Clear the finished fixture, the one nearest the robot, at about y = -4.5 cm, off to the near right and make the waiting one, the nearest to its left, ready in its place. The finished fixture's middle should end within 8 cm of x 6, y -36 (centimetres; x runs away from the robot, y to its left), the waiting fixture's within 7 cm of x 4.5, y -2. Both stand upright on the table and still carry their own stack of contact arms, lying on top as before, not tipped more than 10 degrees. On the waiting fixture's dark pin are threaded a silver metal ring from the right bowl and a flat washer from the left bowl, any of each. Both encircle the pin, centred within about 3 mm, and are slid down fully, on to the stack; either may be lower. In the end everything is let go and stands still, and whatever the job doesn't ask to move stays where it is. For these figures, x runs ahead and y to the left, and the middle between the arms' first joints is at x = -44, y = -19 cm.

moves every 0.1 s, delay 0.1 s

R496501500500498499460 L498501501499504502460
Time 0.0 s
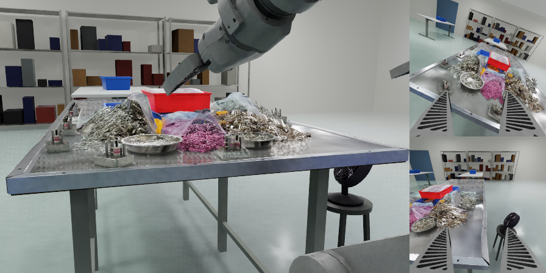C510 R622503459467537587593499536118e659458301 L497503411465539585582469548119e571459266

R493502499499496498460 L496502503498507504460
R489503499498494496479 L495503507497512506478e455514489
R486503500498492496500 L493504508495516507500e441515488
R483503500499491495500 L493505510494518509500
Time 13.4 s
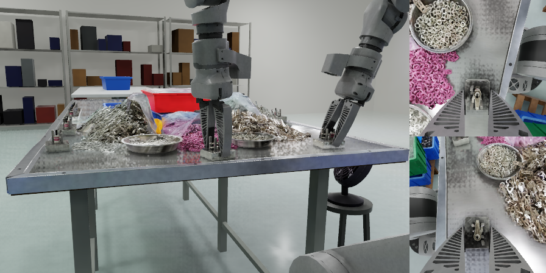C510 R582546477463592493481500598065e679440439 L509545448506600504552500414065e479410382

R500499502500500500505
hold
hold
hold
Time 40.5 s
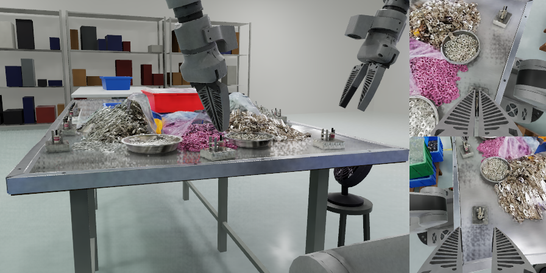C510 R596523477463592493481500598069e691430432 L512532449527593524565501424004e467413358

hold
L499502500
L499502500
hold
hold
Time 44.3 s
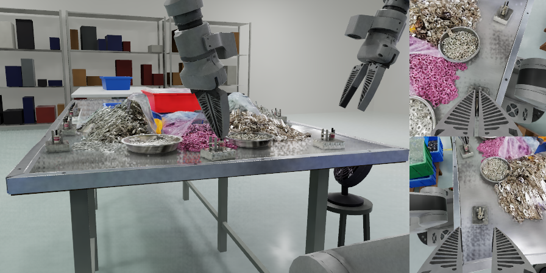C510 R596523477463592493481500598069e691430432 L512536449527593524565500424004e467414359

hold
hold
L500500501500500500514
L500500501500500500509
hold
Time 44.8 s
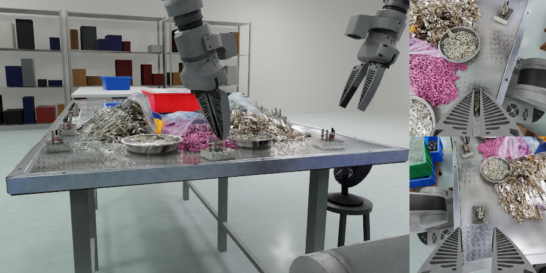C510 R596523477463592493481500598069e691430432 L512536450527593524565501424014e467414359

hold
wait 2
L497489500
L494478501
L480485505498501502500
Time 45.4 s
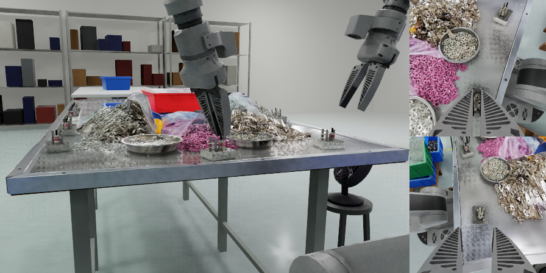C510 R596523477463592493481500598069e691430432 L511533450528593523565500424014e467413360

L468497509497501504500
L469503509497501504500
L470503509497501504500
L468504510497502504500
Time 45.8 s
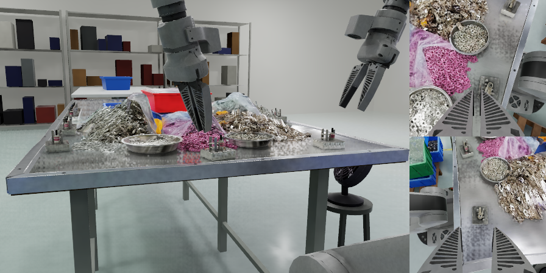C510 R596523477463592493481500598069e691430432 L498533452523596519563500423014e468412363

L466505511497502504500
L467505510497501504500e505506515
L467505510497501504500e506507515
L468509506496501503500
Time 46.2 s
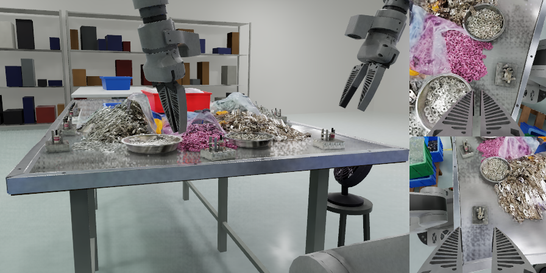C510 R596523477463592493481500598069e691430432 L484535457517598514562501421014e471412370

L468508507496501504500
L472506508497502503500
L478505507498502502500
L481504505498501502500
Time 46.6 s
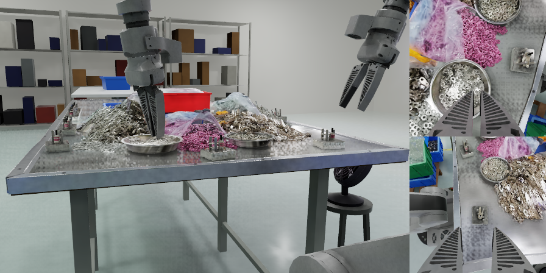C510 R596523477463592493481500598069e691430432 L471538460512599510560501420014e474414376

L489503503
L491502502498500501500
L491503501498500502500
L492502502
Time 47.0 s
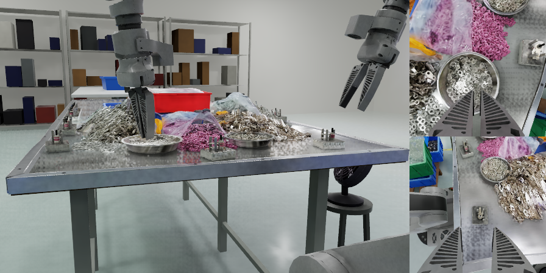C510 R596523477463592493481500598069e691430432 L466539461510599508560500420014e477416380

L494502501
L494502501499501500500
L496501500e506497508
L496501501e506496508
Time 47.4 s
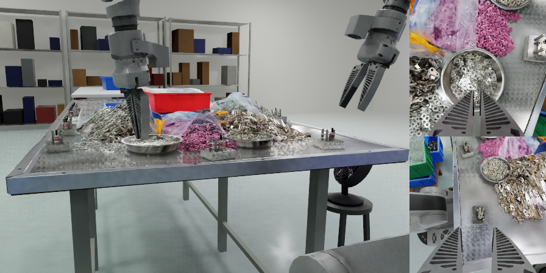C510 R596523477463592493481500598069e691430432 L464541460509599506559499419014e479416383

L495496506501500501500
L496497505
L498499502
hold
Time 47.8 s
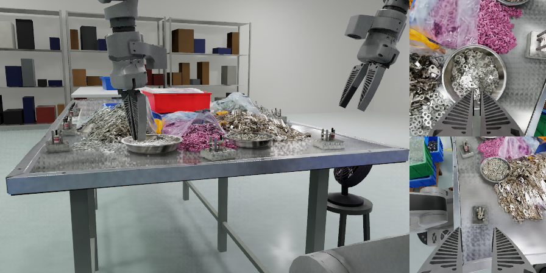C510 R596523477463592493481500598069e691430432 L462540462508599507559500419014e480416384

hold
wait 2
L507500500503499497500
L512500500506497493500
L514500498508495490500
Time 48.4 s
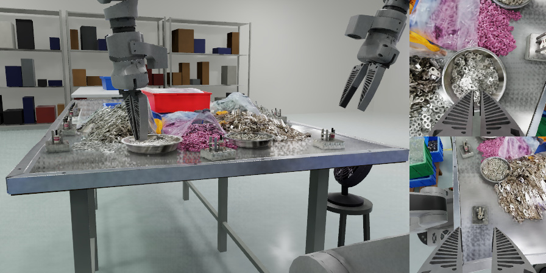C510 R596523477463592493481500598069e691430432 L465540463513599511560501420014e478416381

L512501497508495490500
L510502496507496492500
L506502497504498495500
L504503498503499497500
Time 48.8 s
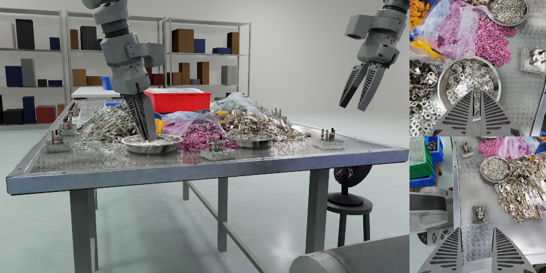C510 R596523477463592493481500598069e691430432 L469540462523595520564501423014e472417373

L505504500502499498500
L504505499502499498500
L504504500502499498500
L504504500502499498500
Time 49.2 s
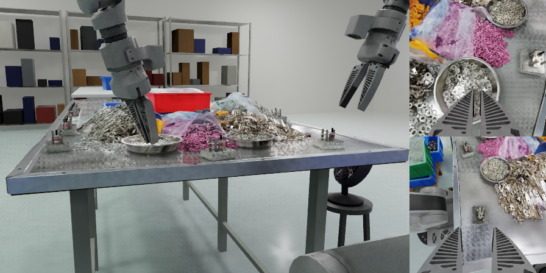C510 R596523477463592493481500598069e691430432 L470542462525594523565502424014e471418371

L504504500
L503503500501499498500
L502501500
hold
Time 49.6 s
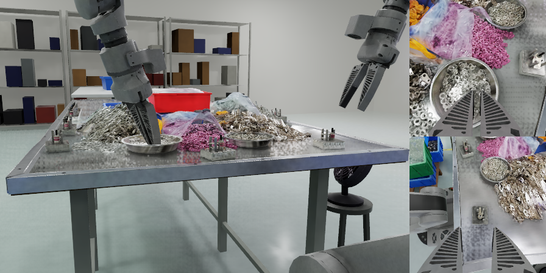C510 R596523477463592493481500598069e691430432 L471543461527593525566501425014e471419370

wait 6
L500500501
hold
L500501501
L501502501
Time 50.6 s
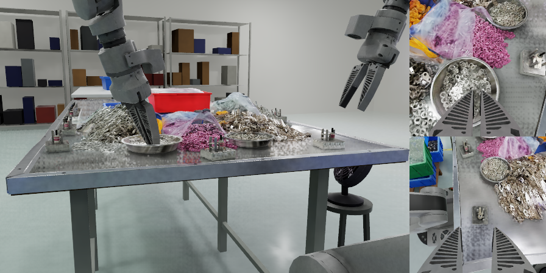C510 R596523477463592493481500598069e691430432 L471543462527593525566501425014e471420370

hold
L500501500
L500501500
L500502501
L500502501
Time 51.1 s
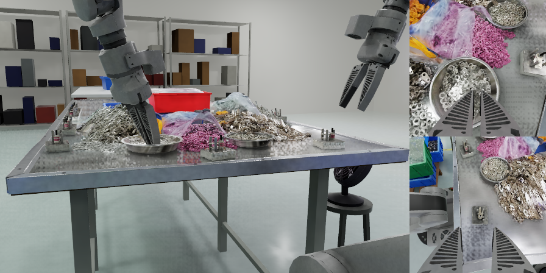C510 R596523477463592493481500598069e691430432 L471544462527593525566501425014e471420370

hold
L500502500
L500500500
hold
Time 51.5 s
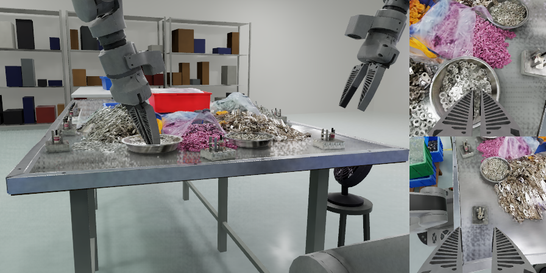C510 R596523477463592493481500598069e691430432 L471544462527593525566501425013e471420370

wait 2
L500501500
hold
L500502500
L500502499
L500502499
L499503499
L499503499
L500502499
L500502498
L500503498
L500503498
L500502498
L500502498
L500503498
L500503498500500500495
L500503498500500500495
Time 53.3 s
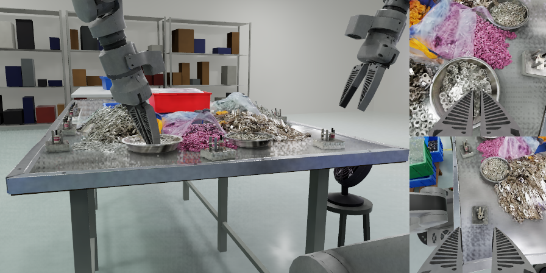C510 R596523477463592493481500598069e691430432 L471544463527593526566502425011e471420371

L500503498499500500495
L500503498499500500495
L500503498500500500495
L500503497500500500495
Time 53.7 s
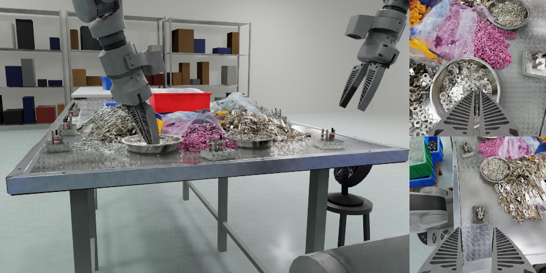C510 R596523477463592493481500598069e691430432 L471544463527593526566502425007e471420371

L500503497499500500509
L500503497
L500502497
L500501497
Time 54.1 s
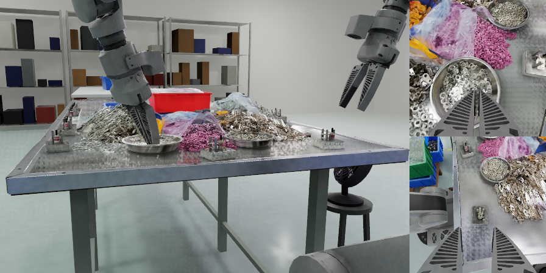C510 R596523477463592493481500598069e691430432 L471544463527593526566502425007e471420371

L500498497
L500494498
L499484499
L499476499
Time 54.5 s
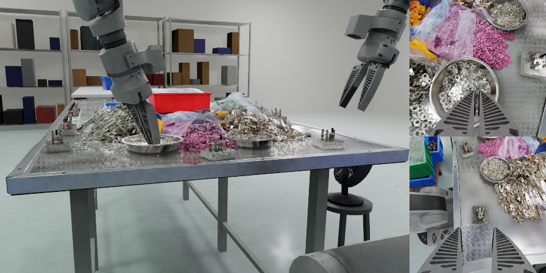C510 R596523477463592493481500598069e691430432 L472542462527593525566501425007e471419370

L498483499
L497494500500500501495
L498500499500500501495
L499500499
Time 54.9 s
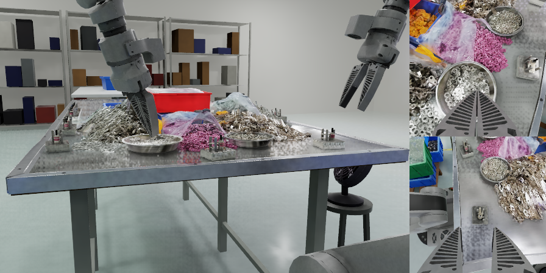C510 R596523477463592493481500598069e691430432 L472537462527593525566501425000e470417368

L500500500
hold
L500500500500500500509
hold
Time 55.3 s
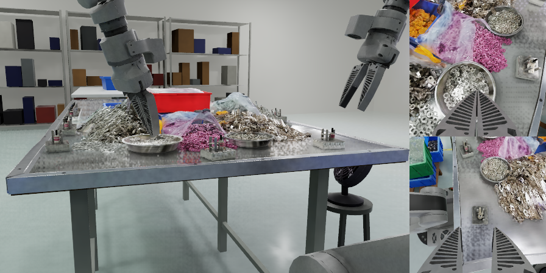C510 R596523477463592493481500598069e691430432 L472537462527593525566501425000e471416370

hold
L494501499497502503514
L488502499494503506513
L487502501493503508508
L489502502494503508500
L491501502495503506500
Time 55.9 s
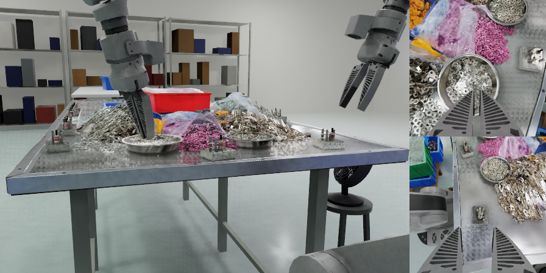C510 R596523477463592493481500598069e691430432 L467539462518597516563501422012e474416375

L492500501495503505500
L495500501497502503500
L497500502498501503500
L495501500497501503500
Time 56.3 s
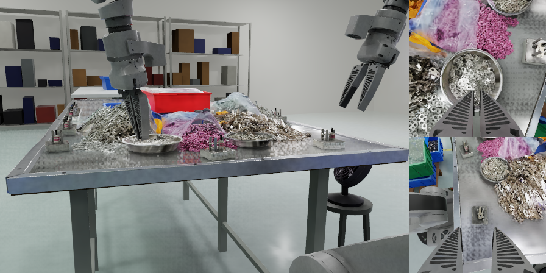C510 R596523477463592493481500598069e691430432 L464540462513598511561501421012e477415381

L495500500497502503500
L495500500497502504500
L496500500497502503500
L498500501
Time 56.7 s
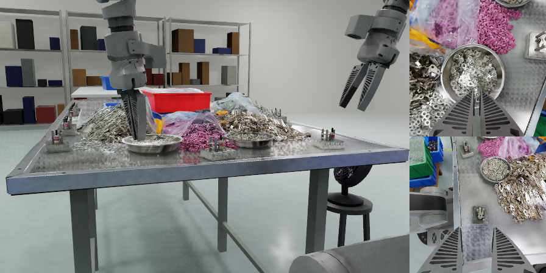C510 R596523477463592493481500598069e691430432 L462540461509599506559500420012e479416384

hold
hold
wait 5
L506500500504498497500
L512500500507497493500
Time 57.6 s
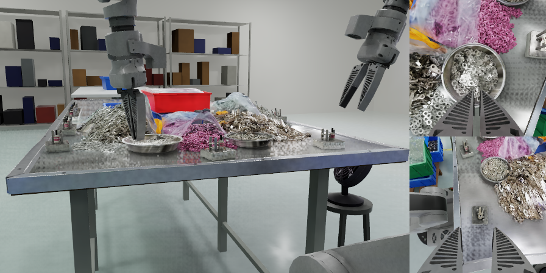C510 R596523477463592493481500598069e691430432 L463540462510599508559500419012e479416382

L514500498509495491500
L514501498509495491500
L512501498507496492500
L507501499505498495500
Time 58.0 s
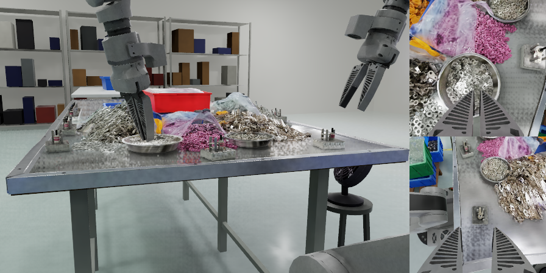C510 R596523477463592493481500598069e691430432 L468540462521596520564502423012e473416374

L505503500503499497500
L505504501502499497500
L505504501502499497500
L503504501502498498500
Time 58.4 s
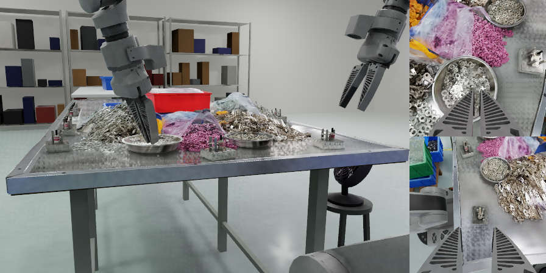C510 R596523477463592493481500598069e691430432 L470542461524594523564502423012e471418371

L503503501502498498500
L504503501502499498500
L503502501
L502501502
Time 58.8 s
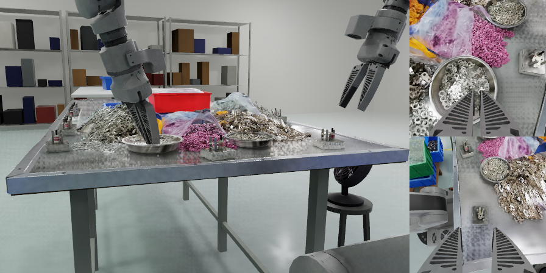C510 R596523477463592493481500598069e691430432 L471544461526594525565502424012e471419370

L502499502
L501498503
L501498503
L501498502
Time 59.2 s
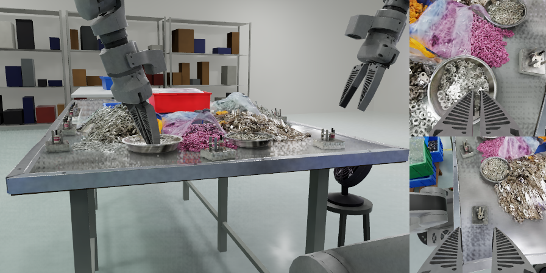C510 R596523477463592493481500598069e691430432 L471544461526593525565502424012e470419369

L500499502
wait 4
L501500501
L502501502
L501501501
L500502500
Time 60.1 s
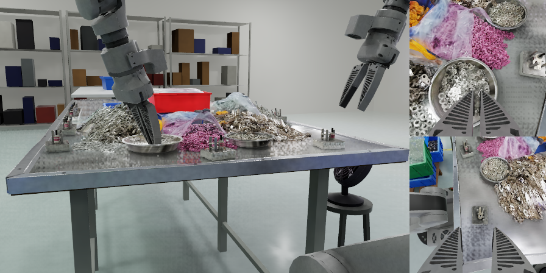C510 R596523477463592493481500598069e691430432 L472543462526593525566502425012e471419370

hold
L501502500
hold
L500501500
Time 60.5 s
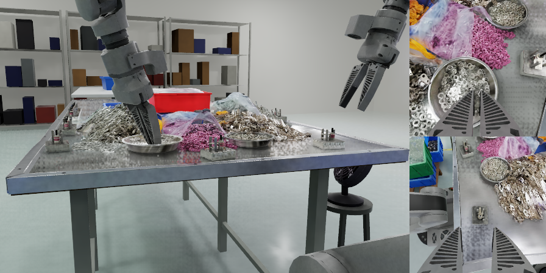C510 R596523477463592493481500598069e691430432 L472544462526593525566502425012e471420370

L500502500
L500502500
L501502499
L500500500
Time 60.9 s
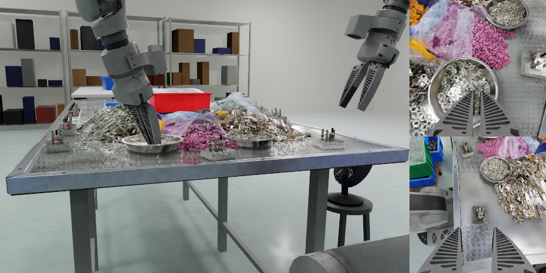C510 R596523477463592493481500598069e691430432 L472544462526593525566502425012e471420370

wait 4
L500501499
L500502499
L500502499
L500502499
L500503499
L500503499
L500502499
L500502499
L500503498
L500503498
L501502498
L500502498
L500503498
L500503498
L500503498
L500503498
L500503498
L500503498
L500503498
L500503498
L500503498
L500503498
L500503498
L500503498500500500495
L500503498500500500495
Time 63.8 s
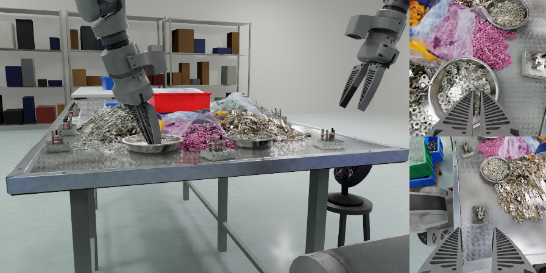C510 R596523477463592493481500598069e691430432 L472544463526593526566502425010e471420371

L500504498500500500495
L500504498500500500495
L500504498499500500495
L499504497499500500495
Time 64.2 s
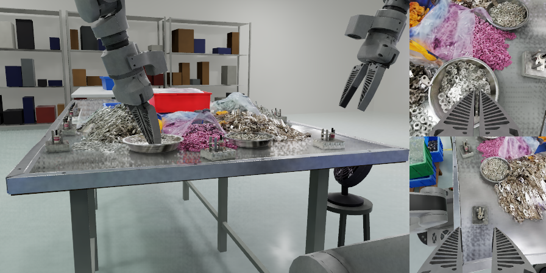C510 R596523477463592493481500598069e691430432 L472544463527593526566502425007e471420371

L499504497499500500509
L500504497
L500503497
L499502497
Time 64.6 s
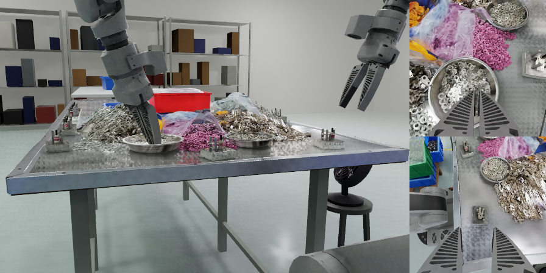C510 R596523477463592493481500598069e691430432 L472544463527593526565502424007e471420371

L499498497
L499495497
L499485498
L499476499
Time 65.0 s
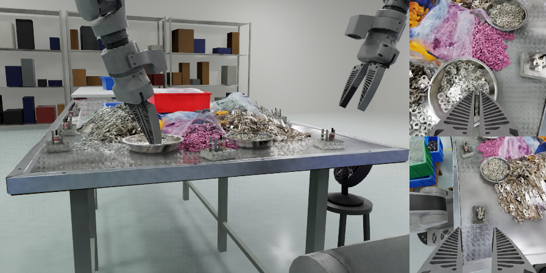C510 R596523477463592493481500598069e691430432 L472542462527593525566501424007e471419370

L497483499
L497494500
L498500499
L498500499
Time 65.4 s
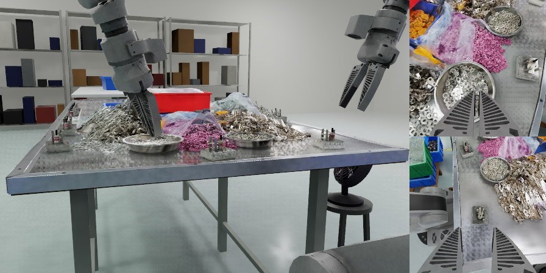C510 R596523477463592493481500598069e691430432 L472537463527593525566502425007e470417368

L498500499
L498500499
L499501499
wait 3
L509497494
L518494489
L524490486
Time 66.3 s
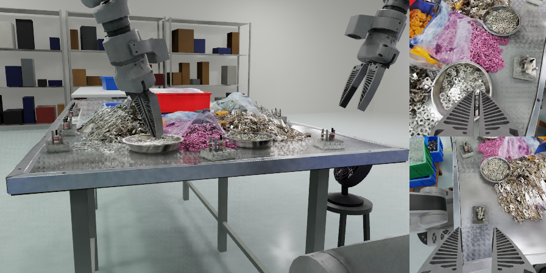C510 R596523477463592493481500598069e691430432 L475537460526593525565502424007e469415366

L528488484
L521491489
L522491490
L529491488
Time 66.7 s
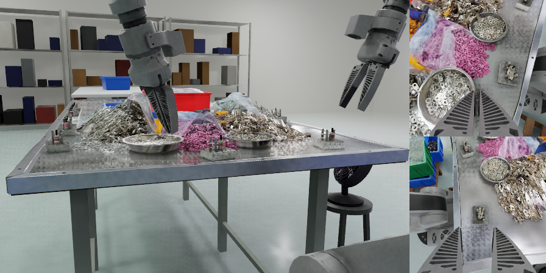C510 R596523477463592493481500598069e691430432 L485534454526593525565502424007e467413359

L525493489
L525494492
L531495494
L527495496
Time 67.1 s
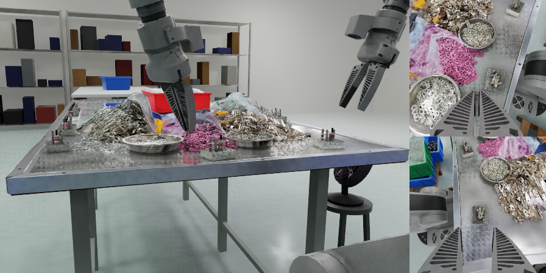C510 R596523477463592493481500598069e691430432 L497531450526593525566502424007e466412355

L523497498e499504498
L522498500e500505501
L523504495
L519502497
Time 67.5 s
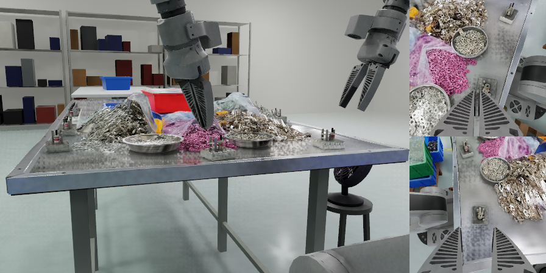C510 R596523477463592493481500598069e691430432 L505531450526593525566502425007e466412355

L514500500500501499500
L511503500
L510504501
L509504500
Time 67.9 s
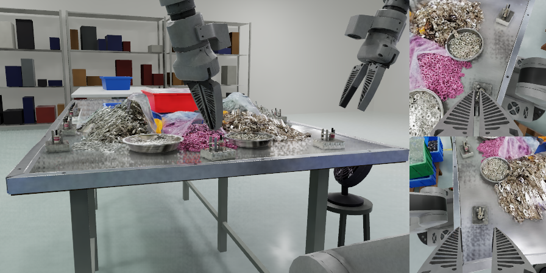C510 R596523477463592493481500598069e691430432 L509531450527593525565502424007e466413356

L508503500
L507503500
L507503500
L507503500
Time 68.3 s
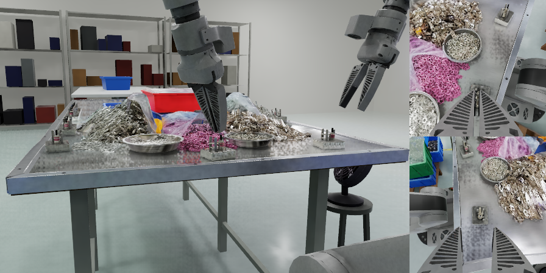C510 R596523477463592493481500598069e691430432 L510533449527593525565502424007e466413357

L506502500
L505501500
L503500500
L503500500
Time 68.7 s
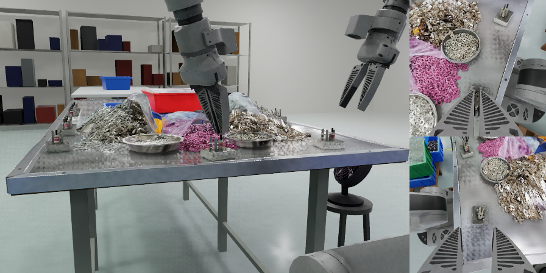C510 R596523477463592493481500598069e691430432 L511533449527593525565502424007e466414358

L502500500
L502500501
hold
hold
hold
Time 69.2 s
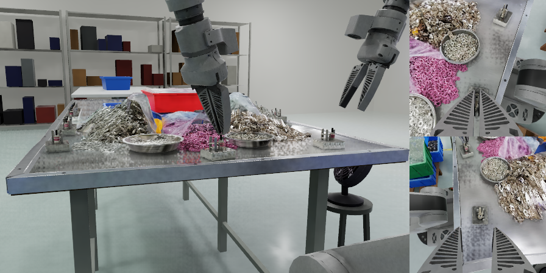C510 R596523477463592493481500598069e691430432 L512533449527593525565501424007e466414358

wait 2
L500500501
L500501501
hold
L500502500
hold
